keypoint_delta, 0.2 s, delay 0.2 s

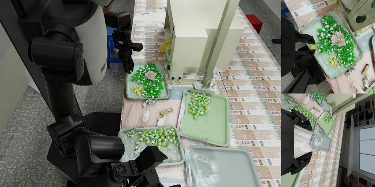R 118 679 243, 76 58 28, 34 1 -94, 92. L -65 865 957, 21 97 -13, -48 -2 -87, 22. Camera 913, 0 75 66, 100 0 0

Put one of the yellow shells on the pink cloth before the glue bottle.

L512492440505500509497499485
